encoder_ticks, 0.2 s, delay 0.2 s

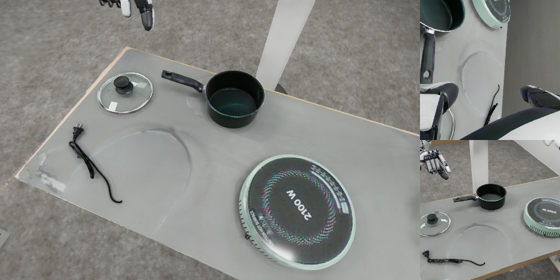R joints -41 -59 -43 106 -5 36 60, 341 -180 280, 74 32 -60, 66 -14 74, 81, tips 2 15 158, 0 122 166, -13 67 90, -30 69 81, -48 69 74. Camera 802 -5 559, -46 1 -89, -2 100 2
1579,1375,1562,3256,1987,2459,2731,81,2,15,158,0,122,166,-13,67,90,-30,69,81,-48,69,74

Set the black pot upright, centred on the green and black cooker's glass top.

1522,1419,1540,3285,1940,2491,2723,69,2,18,159,0,119,166,-13,67,90,-30,69,81,-48,69,74
